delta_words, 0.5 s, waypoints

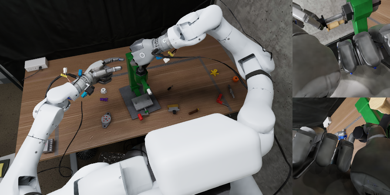R -28 582 585, -17 60 78, 97 -1 22, 23, tips -60 -147 231, -58 -180 232, -30 -144 134, -9 -147 131, 10 -154 122. L -108 599 540, 100 5 -2, -1 51 86, 95, tips -74 115 223, -78 229 222, -30 153 127, -9 155 124, 10 161 115. Camera 993, 0 84 54, 100 0 0

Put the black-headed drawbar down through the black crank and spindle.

R down 15 near 1 tipaway 0 close 22i500500500 L right 0 tipaway 0
